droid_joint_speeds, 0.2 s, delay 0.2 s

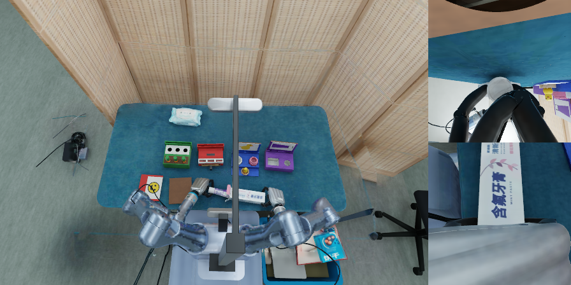R joints 21 -96 -17 -103 -57 91 -16, 236 -227 26, 8 65 -76, 99 -13 -1, 56, tips -11 90 124, -25 134 144, -25 80 84, -39 82 69, -57 80 62. L joints -33 -106 1 -98 52 71 33, 275 50 19, -12 -84 -53, 99 -15 2, 30, tips 27 93 116, 56 117 140, 46 80 85, 53 84 62, 67 80 48. Camera -134 30 1366, 47 1 -88, 3 -100 0

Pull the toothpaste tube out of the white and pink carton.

[-0.07, 0.29, -0.15, 0.29, -0.20, -0.15, 0.53, 0.53, 0.000, 0.000, 0.000, 0.000, 0.000, 0.000, 0.000, 0.000, 0.000, 0.000, 0.000, 0.000, 0.000, 0.000, 0.000, 0.00, 0.12, -0.01, -0.16, 0.00, 0.01, 0.04, 0.86, 0.000, 0.000, 0.000, 0.000, 0.000, 0.000, 0.000, 0.000, 0.000, 0.000, 0.000, 0.000, 0.000, 0.000, 0.000]
